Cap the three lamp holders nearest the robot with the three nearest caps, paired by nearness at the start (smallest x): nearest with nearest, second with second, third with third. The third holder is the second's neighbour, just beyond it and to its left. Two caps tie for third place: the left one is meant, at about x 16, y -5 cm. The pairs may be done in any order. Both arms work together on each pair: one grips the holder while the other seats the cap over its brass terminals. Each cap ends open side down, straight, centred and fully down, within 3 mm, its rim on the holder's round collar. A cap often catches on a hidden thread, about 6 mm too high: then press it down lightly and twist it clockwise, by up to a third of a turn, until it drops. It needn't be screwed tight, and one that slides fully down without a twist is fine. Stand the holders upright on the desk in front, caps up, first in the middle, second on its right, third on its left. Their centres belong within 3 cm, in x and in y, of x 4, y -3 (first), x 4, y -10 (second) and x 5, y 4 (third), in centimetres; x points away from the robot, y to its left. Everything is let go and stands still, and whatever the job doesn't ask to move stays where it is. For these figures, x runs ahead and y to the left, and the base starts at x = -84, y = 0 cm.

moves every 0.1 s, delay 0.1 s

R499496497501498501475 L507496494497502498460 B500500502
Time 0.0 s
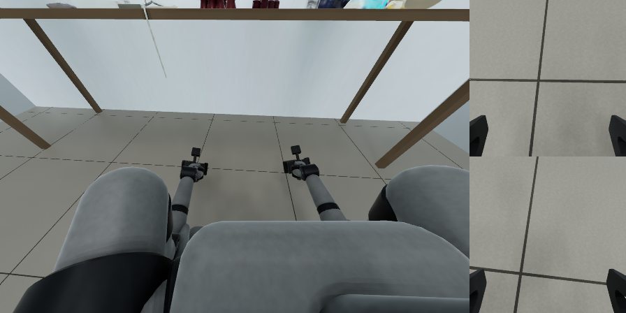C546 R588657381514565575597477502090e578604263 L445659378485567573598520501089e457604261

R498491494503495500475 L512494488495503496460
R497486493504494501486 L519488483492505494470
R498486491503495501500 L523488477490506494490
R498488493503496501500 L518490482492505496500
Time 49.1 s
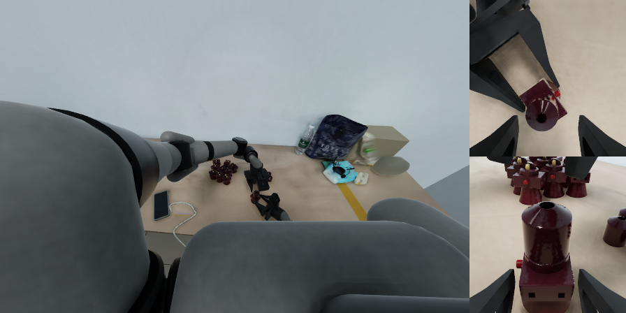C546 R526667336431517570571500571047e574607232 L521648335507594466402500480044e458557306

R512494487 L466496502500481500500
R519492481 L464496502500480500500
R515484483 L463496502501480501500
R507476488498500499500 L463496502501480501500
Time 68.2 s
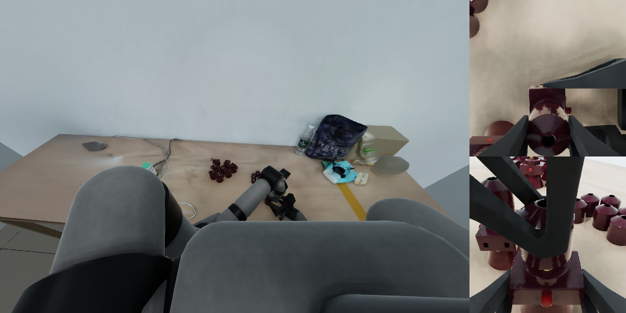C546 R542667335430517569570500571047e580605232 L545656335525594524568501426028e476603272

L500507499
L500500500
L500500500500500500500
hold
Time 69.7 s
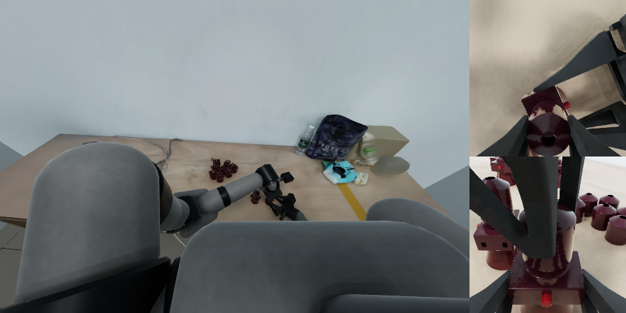C546 R543667335430517569570500571047e580605232 L545656335534593511529501404028e462589289

L498499500500520501500
L499499500500519501500
L499499500500519500500
L499500499500519500500
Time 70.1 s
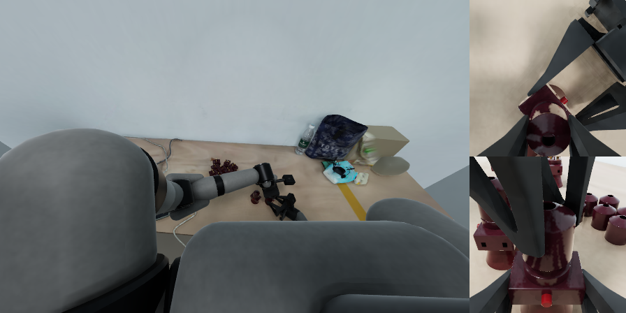C546 R543667335430517569570500571047e580605232 L545656335536593501502501400028e459580295

L499500499500520500500
L499499499501520501500
L500499499501519501500
L500499498500519501500
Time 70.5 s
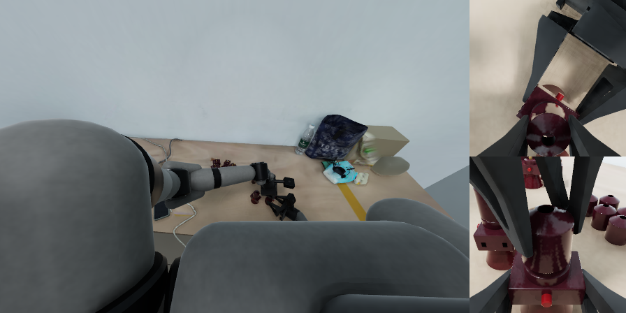C546 R543667335430517569570500571047e580605232 L545657334535593492475502403028e459573299

L500501498499519501500
L500501498500520501500
L501501498500520500500
L500500499500519500500
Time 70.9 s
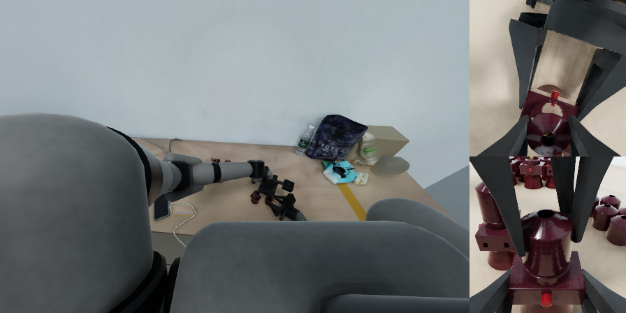C546 R543667335430517569570500571047e580605232 L545657334532593483450501413028e460570302

L501500499500519501500
L501499499500520501500
L501500499501520500500
L501499500501519500500
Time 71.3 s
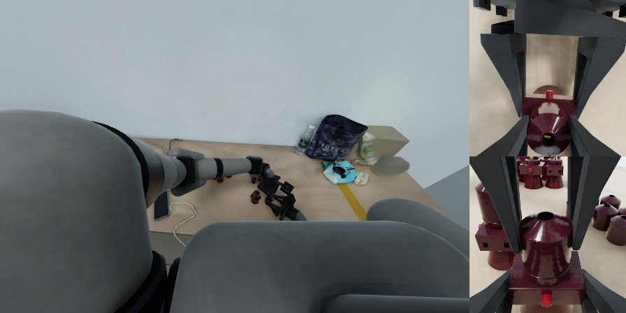C546 R543667335430517569570500571047e580605232 L544658333526593475428502430028e464567303

L501499500500519501500
L501499499500519501500
L501499500500519500500
L501499500500519500500
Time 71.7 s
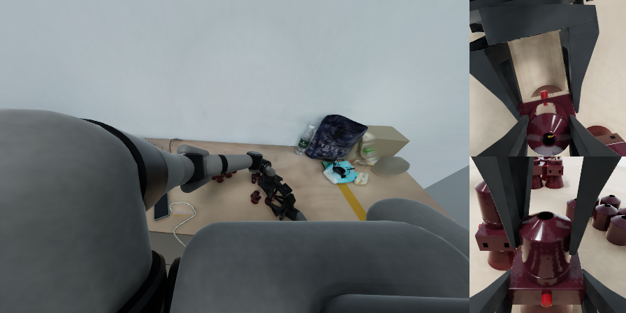C546 R543667335430517569570500571047e580605232 L544658333518593468411502455028e471566305

L501500499501519501500
L501500499501519500500
L501500499500517500500
L502501499500516500500
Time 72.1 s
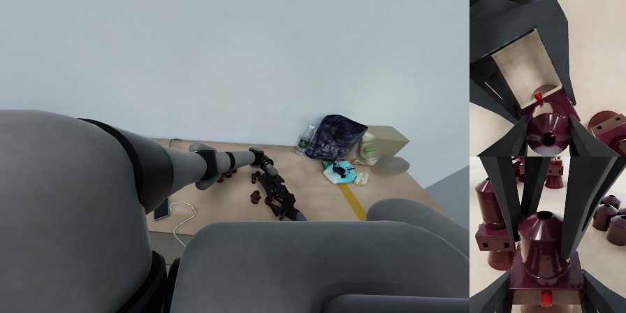C546 R543667335430517569570500571047e580605232 L544658333511593466403502476028e478565306

L502501499500512501500
L502500499500507501500
L504499498
L503500499
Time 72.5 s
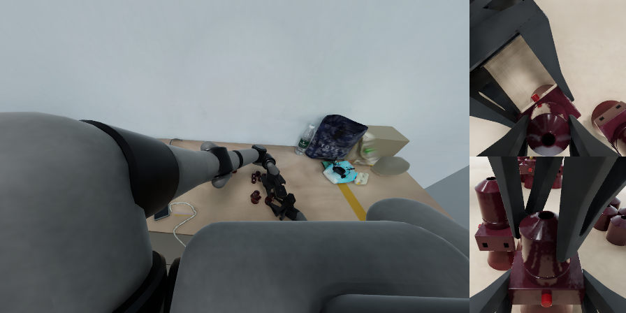C546 R543667335430517569570500571047e580605232 L544658333506593465401502489028e485564306

hold
hold
L500500500
hold
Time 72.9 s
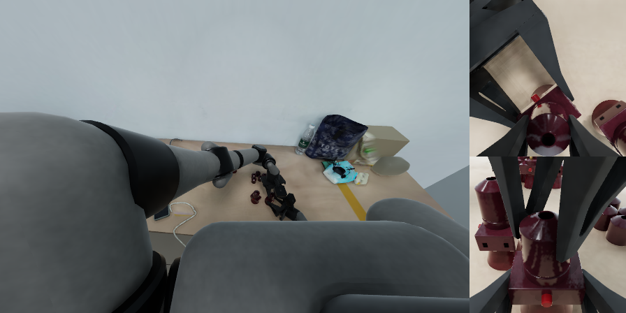C546 R543667335430517569570500571047e580605232 L544658333506593465401502489028e485564306

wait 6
L500500500500500500517
L500500500500500500517
L500500500500500500512
L502498500
